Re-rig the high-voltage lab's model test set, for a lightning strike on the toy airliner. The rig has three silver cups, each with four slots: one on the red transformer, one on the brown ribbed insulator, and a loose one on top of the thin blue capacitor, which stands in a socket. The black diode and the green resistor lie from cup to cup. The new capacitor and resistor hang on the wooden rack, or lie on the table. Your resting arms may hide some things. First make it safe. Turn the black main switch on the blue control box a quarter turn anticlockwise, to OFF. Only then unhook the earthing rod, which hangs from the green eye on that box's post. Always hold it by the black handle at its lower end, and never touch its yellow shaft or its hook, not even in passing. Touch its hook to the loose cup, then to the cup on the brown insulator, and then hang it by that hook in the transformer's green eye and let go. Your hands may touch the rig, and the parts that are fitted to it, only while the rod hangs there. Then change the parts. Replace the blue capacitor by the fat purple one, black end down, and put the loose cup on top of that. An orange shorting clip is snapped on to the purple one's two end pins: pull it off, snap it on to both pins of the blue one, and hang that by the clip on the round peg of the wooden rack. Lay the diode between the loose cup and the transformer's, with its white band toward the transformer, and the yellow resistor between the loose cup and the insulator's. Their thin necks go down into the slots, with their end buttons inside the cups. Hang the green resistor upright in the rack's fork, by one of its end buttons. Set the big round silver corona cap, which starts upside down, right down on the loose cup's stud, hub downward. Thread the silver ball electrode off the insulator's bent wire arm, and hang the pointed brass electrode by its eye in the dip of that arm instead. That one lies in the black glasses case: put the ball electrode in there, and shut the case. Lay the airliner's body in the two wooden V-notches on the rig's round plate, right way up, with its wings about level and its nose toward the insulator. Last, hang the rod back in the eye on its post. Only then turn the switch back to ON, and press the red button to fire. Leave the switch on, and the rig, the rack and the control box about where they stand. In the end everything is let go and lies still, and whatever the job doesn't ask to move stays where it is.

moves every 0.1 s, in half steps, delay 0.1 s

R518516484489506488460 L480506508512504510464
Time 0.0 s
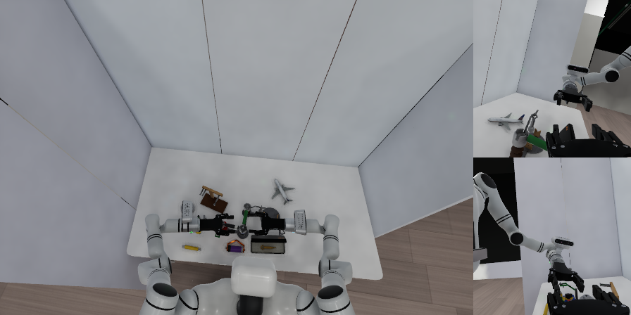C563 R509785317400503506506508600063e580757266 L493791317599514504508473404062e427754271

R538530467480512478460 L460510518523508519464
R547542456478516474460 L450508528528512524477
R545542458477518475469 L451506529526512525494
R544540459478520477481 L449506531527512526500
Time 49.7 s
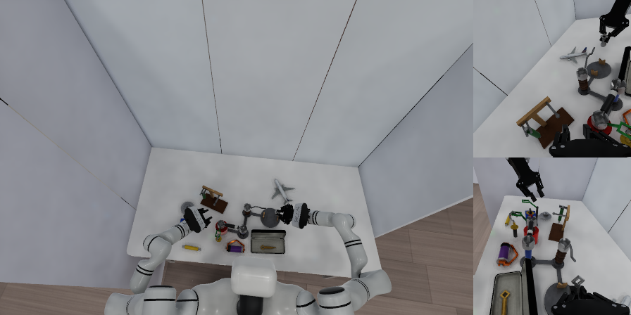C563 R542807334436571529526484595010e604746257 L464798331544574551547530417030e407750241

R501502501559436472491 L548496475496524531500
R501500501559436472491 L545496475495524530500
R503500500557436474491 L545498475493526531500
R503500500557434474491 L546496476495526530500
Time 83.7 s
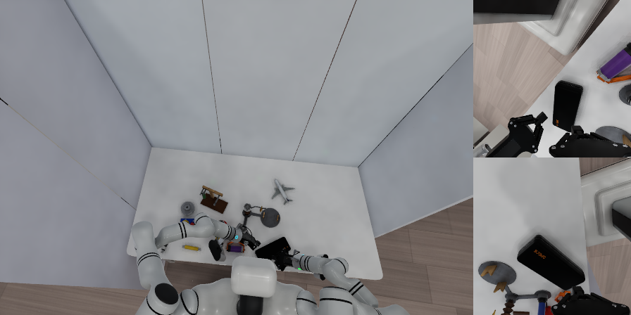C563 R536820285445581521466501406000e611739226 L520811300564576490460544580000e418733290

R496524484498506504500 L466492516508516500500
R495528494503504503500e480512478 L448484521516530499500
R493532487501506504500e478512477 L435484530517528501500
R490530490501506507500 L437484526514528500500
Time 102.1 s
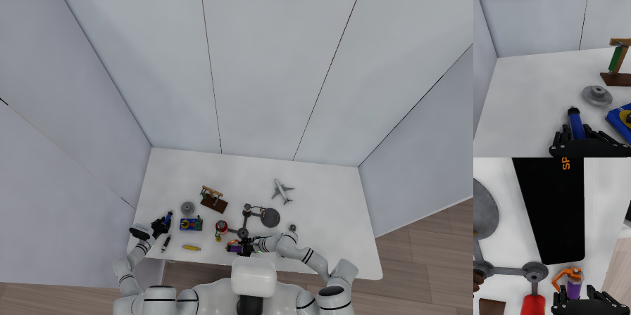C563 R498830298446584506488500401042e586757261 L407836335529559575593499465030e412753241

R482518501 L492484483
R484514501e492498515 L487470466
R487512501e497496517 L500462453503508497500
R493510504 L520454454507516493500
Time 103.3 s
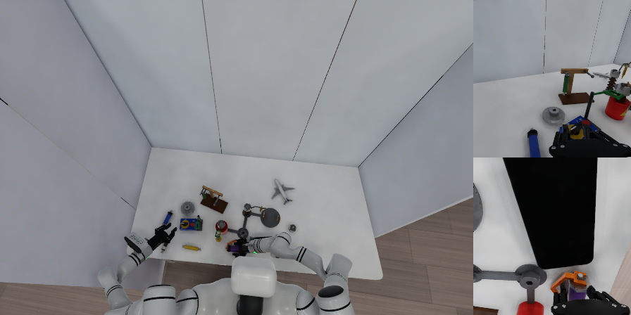C563 R493836298446584506488500401042e583757265 L422816321556543570580492441030e408749234

L552460482513520488500
L543464487510518490500
L542464486509518489500
Re504494513 L550458483512522486500
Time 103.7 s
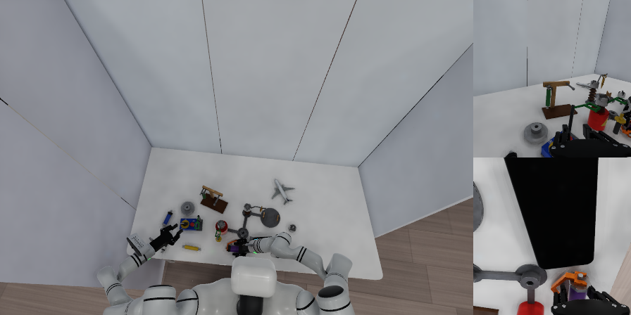C563 R493836298446584506488500401042e583757265 L431809318568533565571491430030e407749236

Re504492513 L543466487510518488500
L543466487510516488500
L552460482512520486500
L544466486510518488500
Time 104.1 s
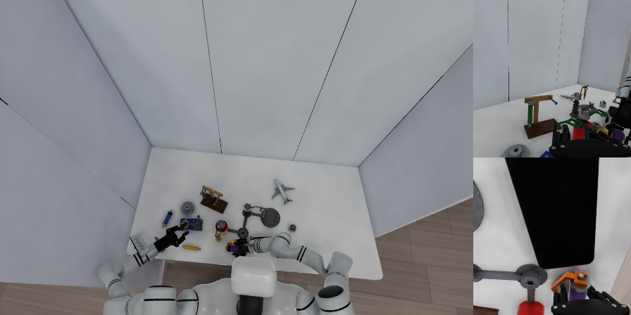C563 R493836298446584506488500401042e583756267 L441802315579522557560491420030e407749241

L544464486510516488500
L552458482513520485500e512508524
L546464485513518488500
L546464487510516488500
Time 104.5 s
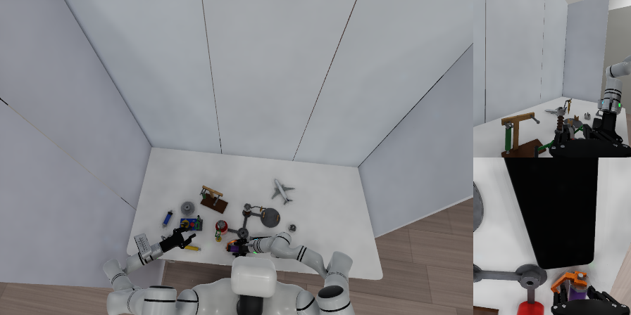C563 R493836298446584506488500401042e584756267 L450794311587510548548494413030e408750247

Re504492513 L546464485510516488500
Re504492513 L543466484510516488500
L526480492506510492500
L521484494506508495500
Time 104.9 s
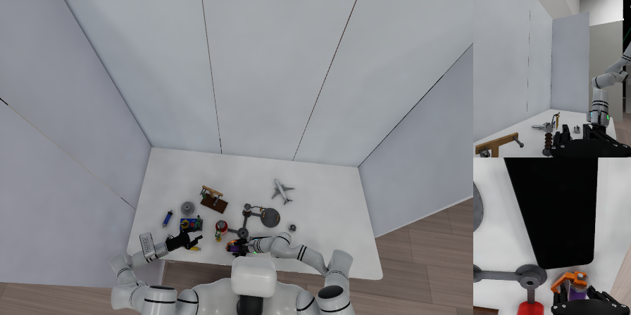C563 R493836298446584506488500401042e584755268 L458788308592500539539496408030e410751250

L523482492506508495500
L522482491504508493500
L519486494504506493500
L514488495504506496500
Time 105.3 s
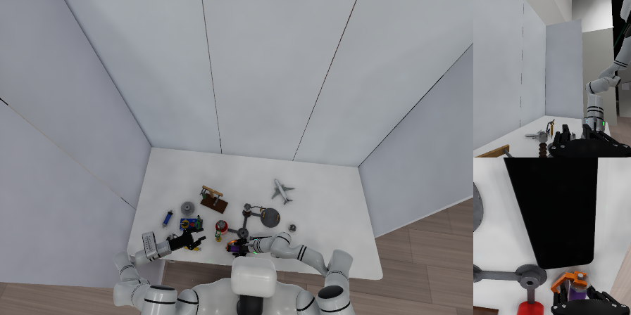C563 R493836298446584506488500401042e584755268 L462785307594495534534498406030e411752253

L513490496503506497500
L511490495503504497500
L511492495504504496500
L510492496
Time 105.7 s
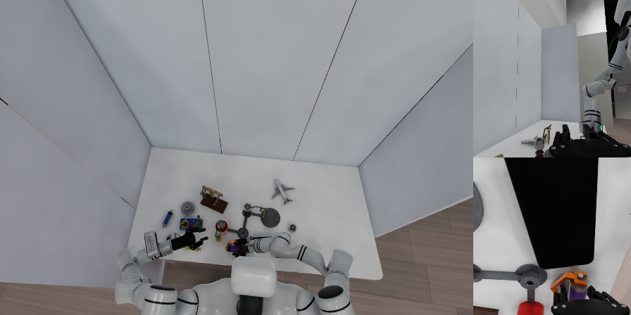C563 R493836298446584506488500401042e584755268 L465783306595491531531500405030e412752254

L509492497500504497500
Re501494510 L504498499e498498507
Re501494510
hold
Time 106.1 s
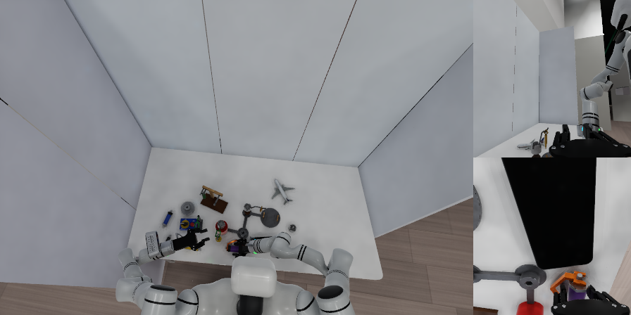C563 R493836298446584506488499401042e584754269 L466782305595490529529500404030e412752255

hold
hold
hold
R500500500500500500460
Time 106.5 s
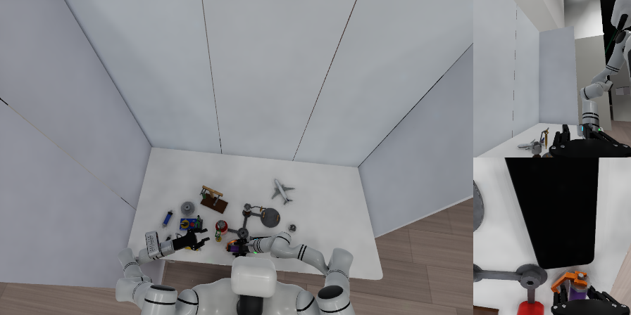C563 R493836298446584506488500401042e585754269 L466782305595490529529500404030e412752255

R500500500500500500460 L500498500
R500500500500500500472
R500498500500500500473
R500478500500500500473 L508500503
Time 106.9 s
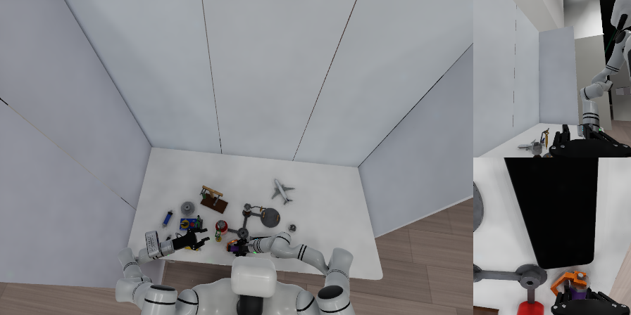C563 R493836298446584506488500401028e585754270 L466781306595490529529500404030e412752254

R500460500500498500473 L518498505
R500442506501500499490 L521498505
R503434506 L517498503
R501446504500500497490 L513498502
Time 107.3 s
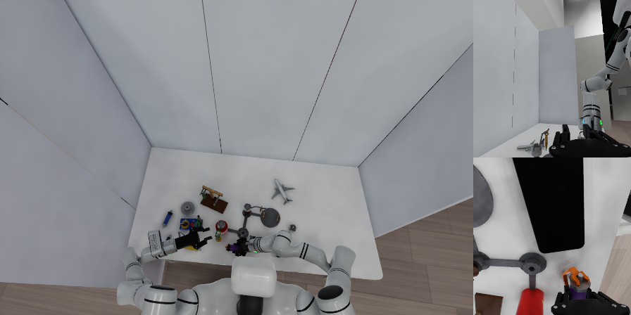C563 R493827298446584506488499401028e586752272 L469781307595490529529500404030e413753252

R502450514492508491490 L511498503
R498440521486514488490 L511498503
R492440521490510490490 L511498500
R491442517489510488490 L511498500
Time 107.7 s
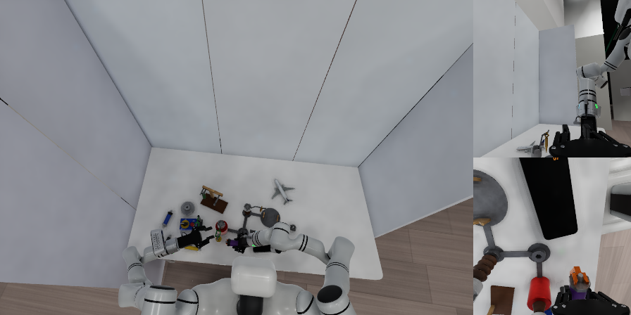C563 R494815301452588504480494402028e583747280 L472781307595490529529500404030e414754251

R491436520486514485490 L510498502
R491442520489512488490 L510498502
R492442518488510490490 L506498500
R494438520485514487490
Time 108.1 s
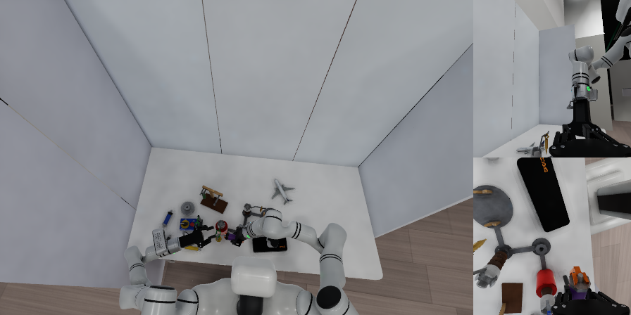C563 R492803305460592500469487406028e575740291 L473781308595490529529500404030e415755250

R494442520488512487490
R497450517490510490490
R498458516492510491490
R497464514492508491490
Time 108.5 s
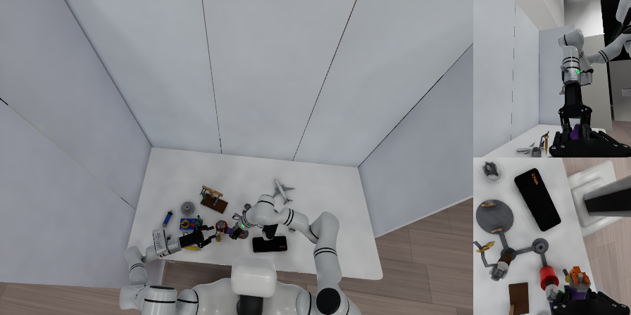C563 R492793309467594495460482410028e567732298 L473780308595490529529500404030e415755249

R497470511493506493490
R497474508496504496490
R498480507496504496490
R500488506
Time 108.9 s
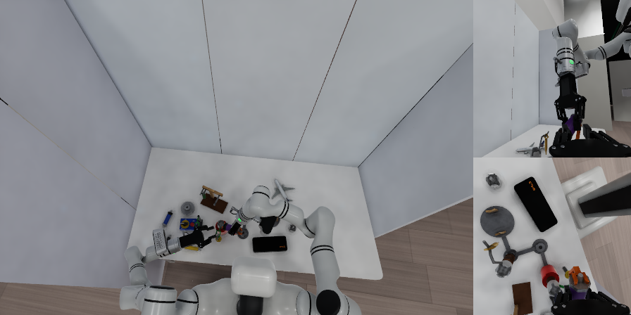C563 R491786311472596492455479413028e562725301 L473780308595490529529500404030e415755249

R501496501487544495490
R503500500475586493490
R500500497472594493490
R499502496471594492490
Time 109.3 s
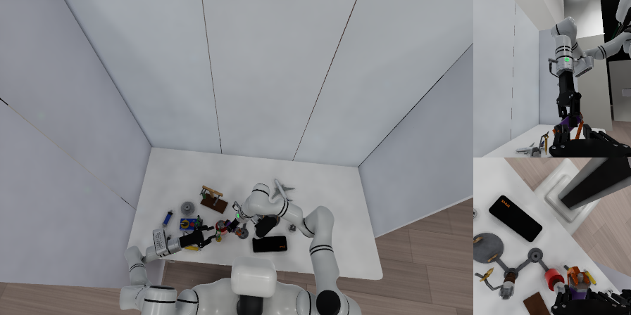C563 R491785312472596492422472444028e560725301 L473780308595490529529500404030e415755249

R497502497471594492490
R500502497472596491490
R500502497472594491490
R499502496471592492490
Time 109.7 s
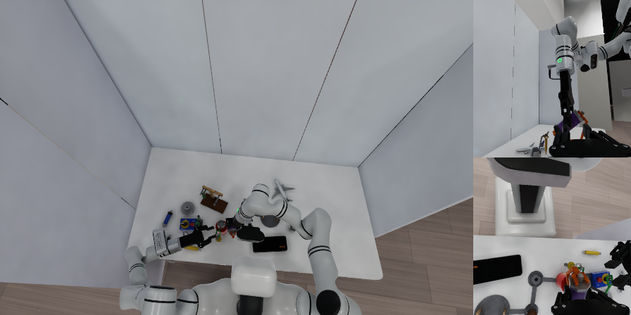C563 R491785312472596492405474518028e559727300 L473780308595490529529500404030e415755249

R500502497471594492490
R500502497472594491490
R499502496472594491490
R499502496471596492490
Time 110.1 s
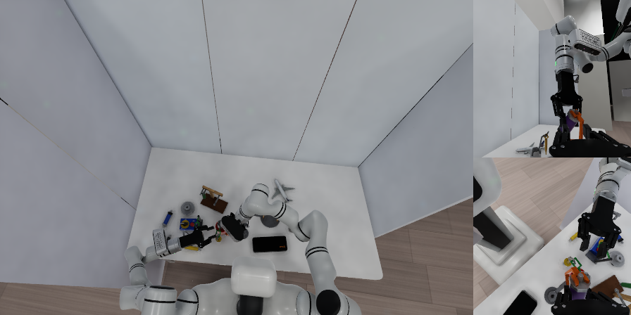C563 R491785312472596492442490581028e557730299 L473780308595490529529500404030e415755249

R497498497478552509490
R496494498488510525490e550520492
R497492503489502529490e560520491
R500492506491502528490
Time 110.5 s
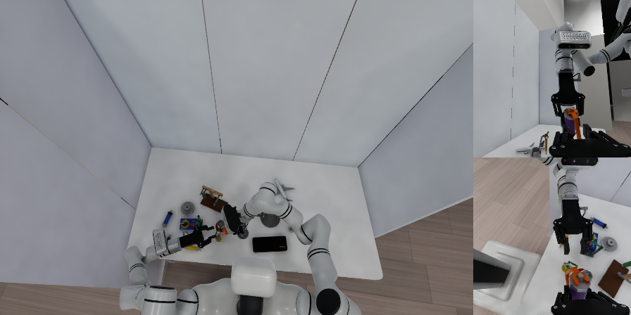C563 R490784311463592489470500595028e559733297 L473780308595490529529500404030e415755249

R498490504490502531490
R497490503490502531490
R500496503492504518490
R501500501496502504490
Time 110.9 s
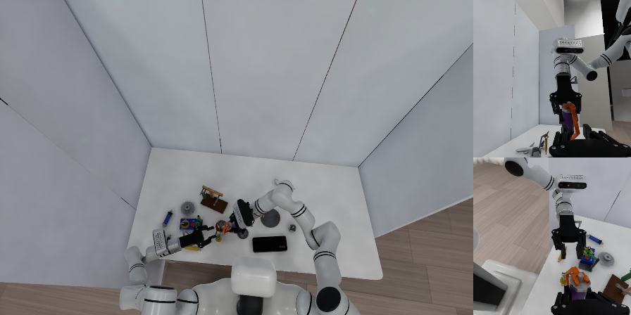C563 R489782312444581483470499595028e568739293 L473780308595490529529500404030e415755249

hold
hold
hold
hold
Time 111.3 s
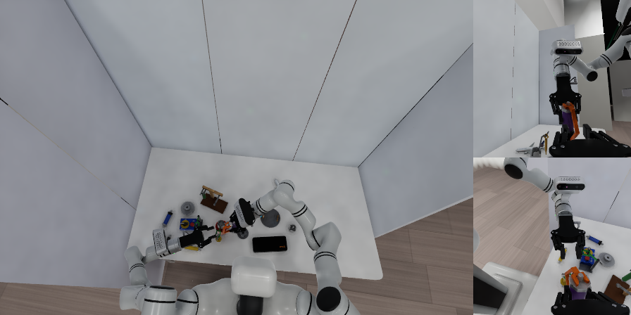C563 R489782312443580482471500596028e568739293 L473780308595490529529500404030e416755247

L511500498496486498491
L524498497492474497491
L528498495490468495494
L530498497487466495500
L527498502492476497500
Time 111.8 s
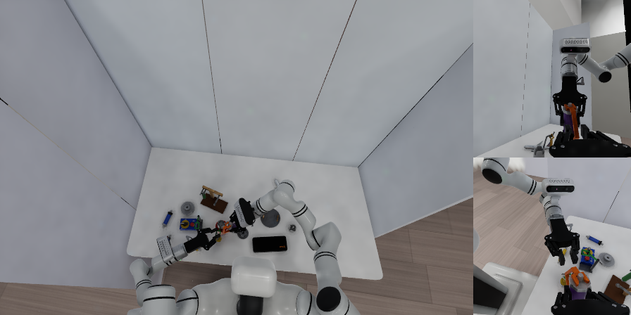C563 R489782312443580482471500596028e569739293 L478780307588490546545494411021e424758232

L522498506497488497500
L520498509e498494486
L513498505e483492488
L503500506
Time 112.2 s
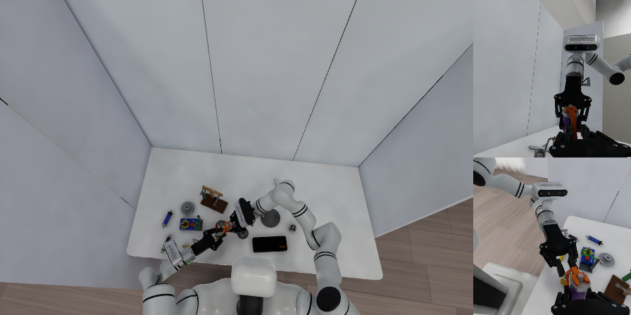C563 R489782312443580482471500596028e569739293 L483779308584490553552490415021e430758224

L505500506
L511498506
L514498506e487494495
L512498507e483494497
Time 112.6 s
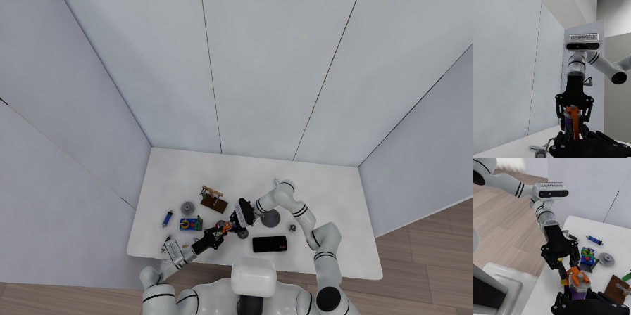C563 R489782312443580482471500596028e569739293 L485779309584490553552490415021e429757224

L503500506
hold
hold
hold
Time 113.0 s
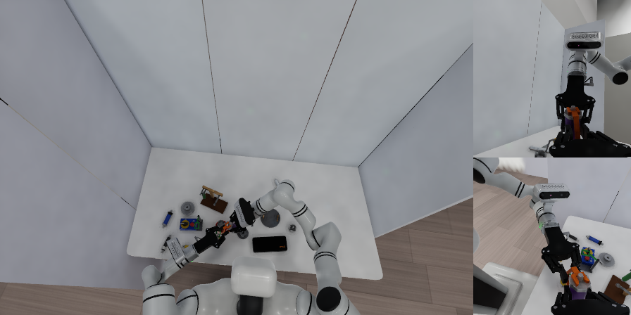C563 R489782312443580482471500596028e569739293 L486779310584490553552490415021e428757224

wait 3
L500500500499498501480
L500500500499498501480
L501500499500500500491
L500502500500500500494
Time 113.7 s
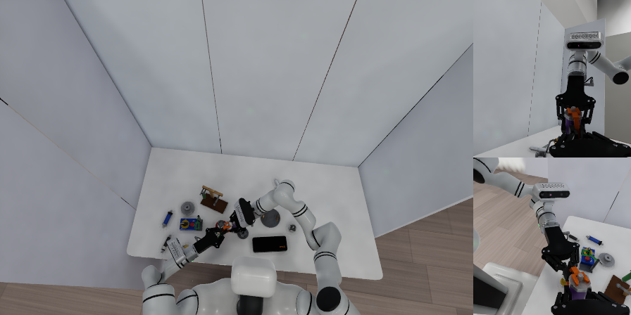C563 R489782312443580482471500596028e568739293 L486779310584490554553491416008e428757223

L500500500500500500494
L500500500500500500494
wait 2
L497502497
L493504496
L490504493e477490496
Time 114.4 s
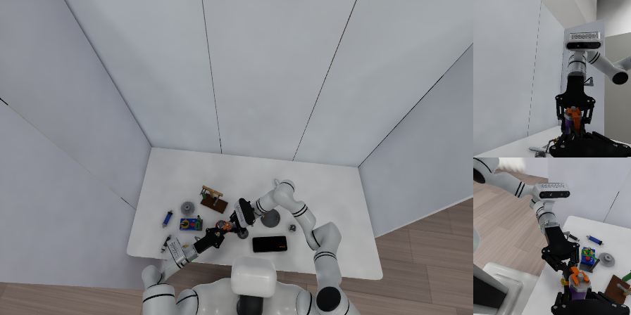C563 R489782312443580482471500596028e568739293 L486779310584490553553491415008e428757223

L489506494e473490498
L485508490
L483506488
L488504493
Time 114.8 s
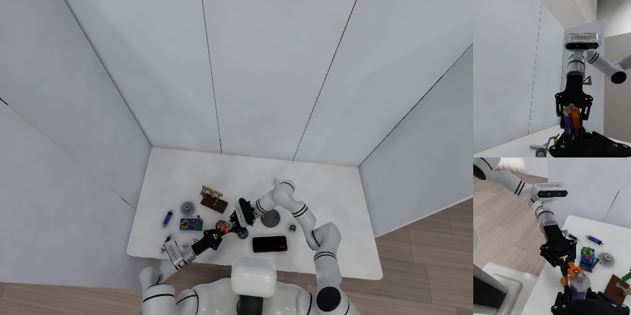C563 R489782312443580482471500596028e569739293 L483780308584490553553491415008e424755223

L489504494
L490504493
L489504494
L489504494e483492499
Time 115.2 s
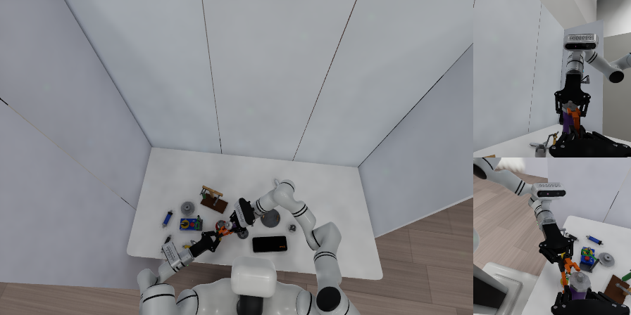C563 R489782312443580482471500596028e569739293 L481782307584491553553491415008e423755223

L489502494e482492501
L490504495
L494500497
hold
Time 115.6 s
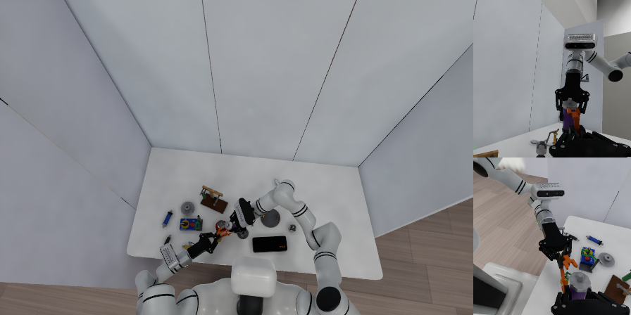C563 R489782312443580482471500596028e569739293 L479783306584491554553491416008e421754223

hold
hold
hold
hold
hold
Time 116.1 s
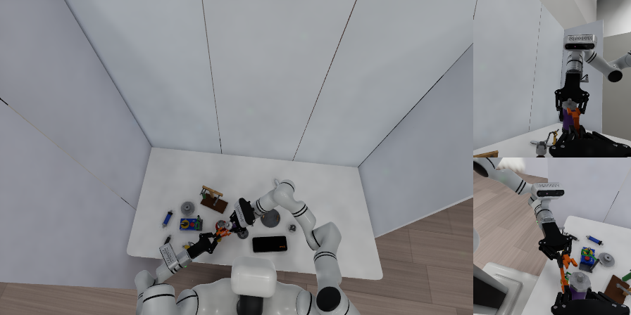C563 R489782312443580482471500596028e569740292 L479782306584490553553491416008e420754223

hold
R510528502500504506490 L491504503489498497494
R520556506500508511490 L481508506478498494494
R525568504495510510490 L477510508476498495494
R518560502495510510490 L473510509472496496494
R516554502495510513490 L467512509466492493494
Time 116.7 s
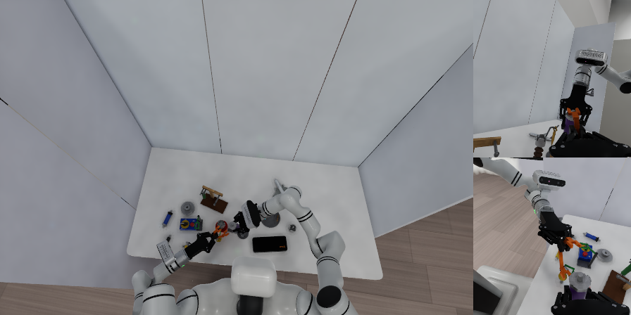C563 R493790314438577485474498597028e573745287 L476783307583494555553478418008e419753223

R516550502495510513490 L462512509465492492494
R516546502497510511490e525520465 L464512509465492492494
R513544502497512514490e524518464 L464512509465492492494
R518546505495512515490 L463512507465492492494
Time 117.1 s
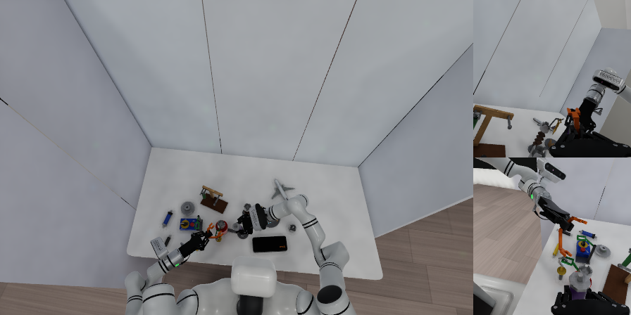C563 R496802315429570488481497598028e577752278 L469786309580505560554451431008e414748219

R518544502494512514490 L463512507465492492494
R511538500495512513490 L464512509465494492494e480484497
R507536502497510514490 L464512509466494493494e480484499
R506534500495510515490 L464512509466492493494
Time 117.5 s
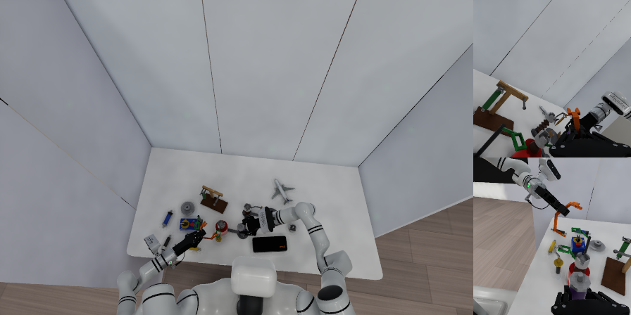C563 R500811316422563493489498599028e579755272 L461788310578515561552431450008e408744218

R506530500495510515490 L464512509465492492494
R504526499495510515490e503502494 L466510510468492492494
R500524500497506508490e504498502 L466510510468490492494
R503522500 L464510509468488492494
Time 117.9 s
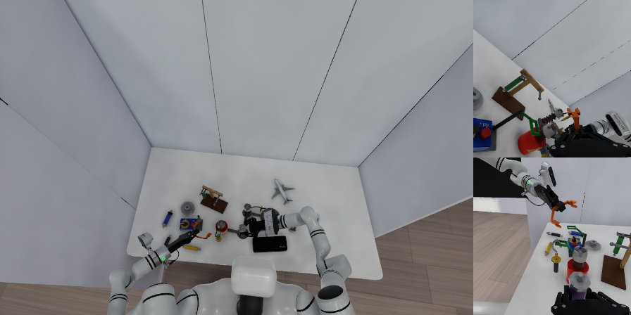C563 R501817317416554496495499600028e579756269 L454791312575525561549417474008e403739219

R500518500 L463510510468486492494
R499518499499500501490 L466510510468484492494
R494514500 L466510510471484492494e487482501
R493510498 L464510509471482492494e487484501
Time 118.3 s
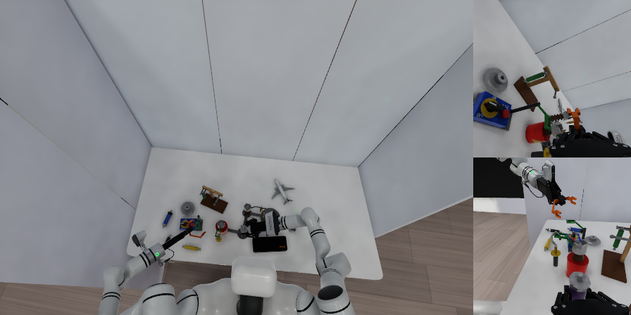C563 R502821317416554497496499600028e578756271 L448793314571534561545411497008e398734220

R493504498 L464510509471482492494
R496500498 L463510507469482490494
R496498498 L463510510471482492494
R496500498 L466510510471482492494
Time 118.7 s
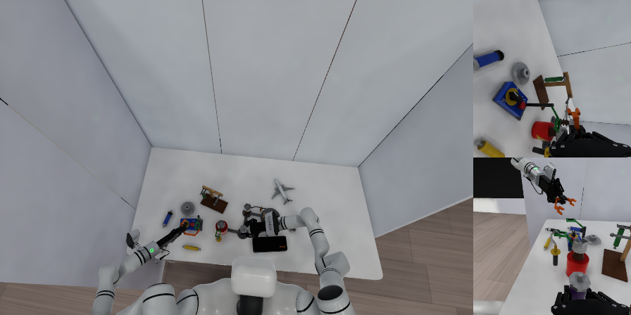C563 R502822317416554497496500600028e577756271 L440795316566544561535410527008e394729222

L466510510471482492494
R496498498e511496503 L466510510471482492494
Re511494503 L467510512471482492494
R506500503 L467510512471480492494
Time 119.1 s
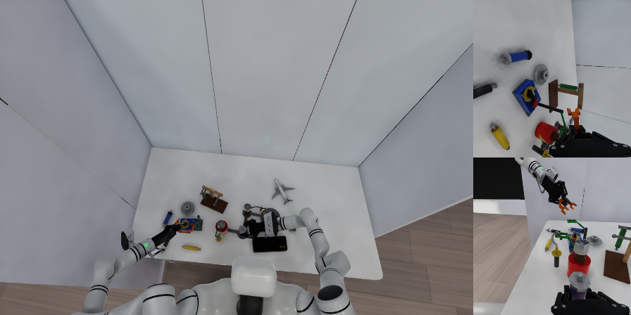C563 R501822316416554496496500600028e578755272 L433798317561553559523417552008e389722226

L466512513472478493494e488482519
L468512513473478495494e491484520
L473514515475478493494
L473514515475478493494
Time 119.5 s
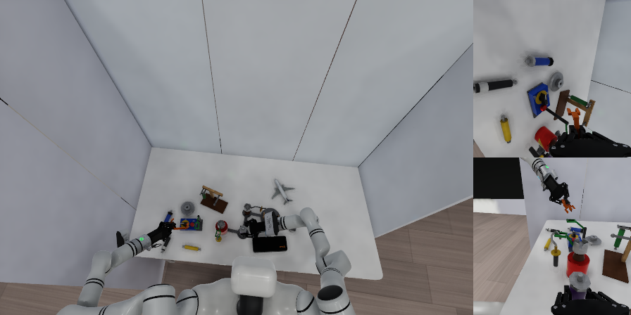C563 R501822317416554496496500600028e578755272 L427800320555562556507430571008e386718231

L471516516475474493494
L473514517476474495494
L475516518478474494494
L477514519478474494494
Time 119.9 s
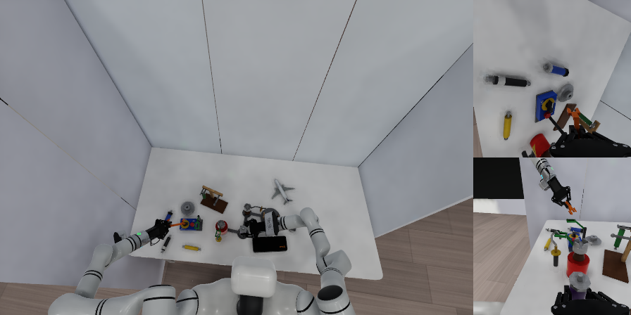C563 R501822317416554497496500600028e579755272 L421804322548570553488445583008e384713237

L475516518479472495494
L474514519480472497494
Re510494505 L477514516479472495494
Re511494503 L477512519479472495494
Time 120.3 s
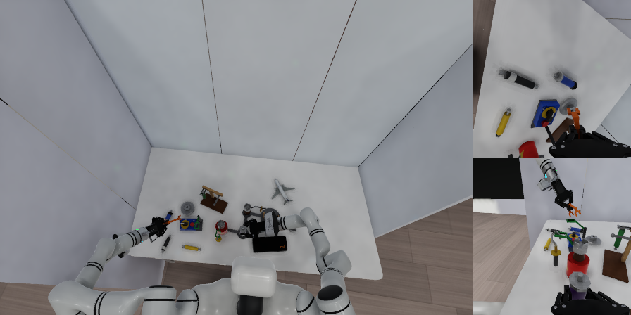C563 R501822317416554497496500600028e579755272 L417808324542576550470459586008e383709243

L475514520482470495494
L475514520483470497494e502488534
R497500497 L477514516483470497494
L480512516484470498494
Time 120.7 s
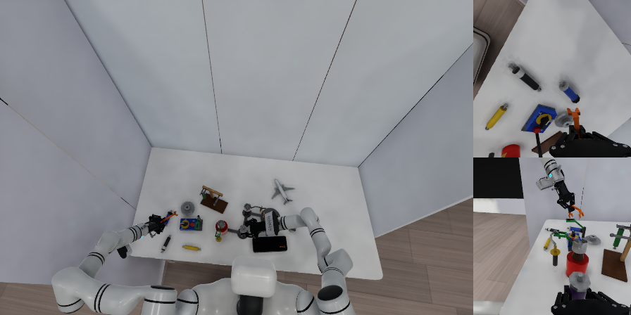C563 R502822317416554497496500600028e580754272 L412811328534582546446477581008e383705252

L483512514483468497494
L488512514484468498494
L490512512486468500494
L495510513487470498494
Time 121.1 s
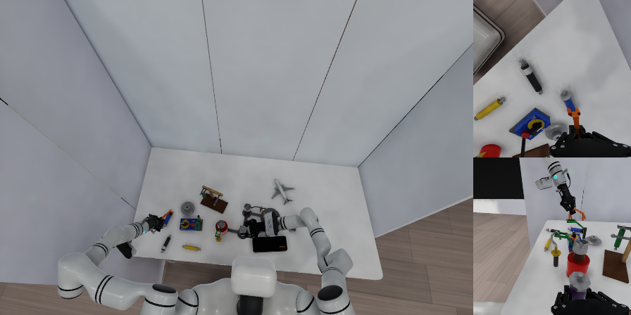C563 R501822317416554497496500600028e580754272 L408815329524587542427488567008e385700261

L495510510487468498494
L498510510487468498494
L500508511489468497494e521486543
L500510511489468497494e520492539
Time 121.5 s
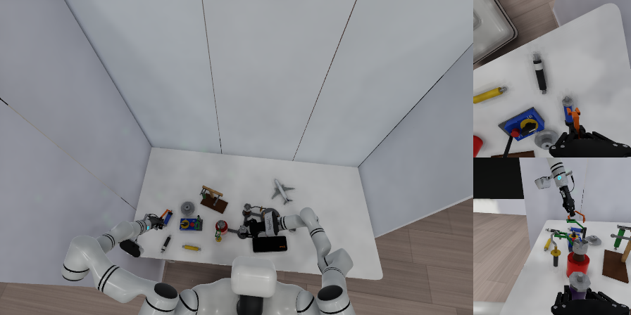C563 R501822317416554497496500600028e580754272 L406818330516591537411496546008e388696271

L503514503492482500494
L503514506499496501494
Re510494505 L501514504499498501494
Re510494505 L501514501497494500494
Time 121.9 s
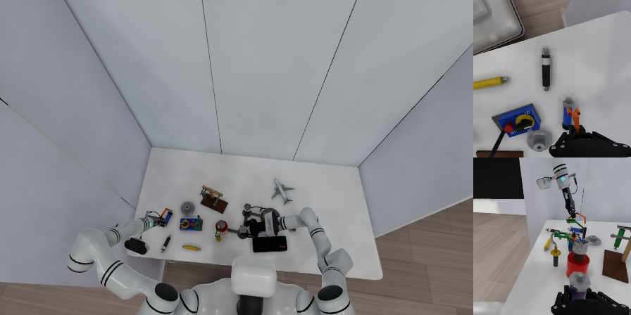C563 R501822317416554497496500600028e580754272 L406820331512593535407499535008e391696276

L503514500497496500494
L501514499
R499502496 L503512500499498499494
R499502496 L503506500
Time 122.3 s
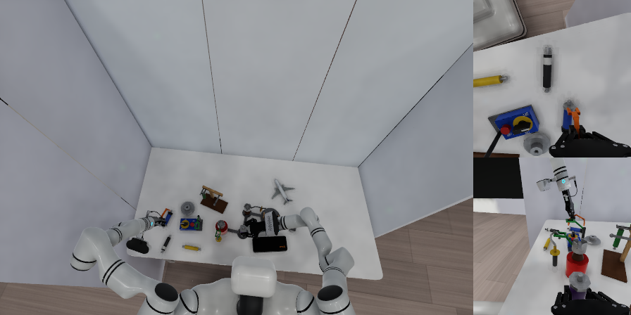C563 R502822317416554497496500600028e581753273 L406823331511594533405500531008e391698277

L503502497
hold
hold
hold
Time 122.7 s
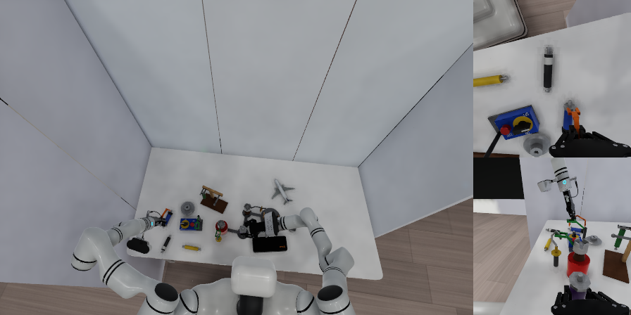C563 R501822316416554496496500600028e581753273 L406823331511594533405500531008e391699277

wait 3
R501502501
R501504501499502501490
R499504501
R497504500
